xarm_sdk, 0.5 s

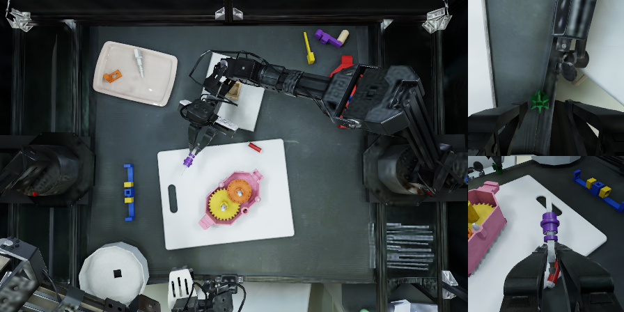R 49 87 67, -84 42 -33, 46 89 -4, 7. L -302 108 41, -2 -1 -100, -99 -15 2, 48. Camera 15 -8 701, 3 -1 -100, 0 -100 1
right.set_servo_cartesian([48.9, 87.4, 67.0, -172.7, -70.5, 145.6])
right.set_gripper_position(90)
left.set_servo_cartesian([-301.6, 107.5, 41.2, 178.8, -0.6, -81.2])
left.set_gripper_position(657)

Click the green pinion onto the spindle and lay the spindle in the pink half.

right.set_gripper_position(0)
left.set_servo_cartesian([-298.6, 108.5, 20.7, 179.7, 0.0, -80.8])
left.set_gripper_position(669)
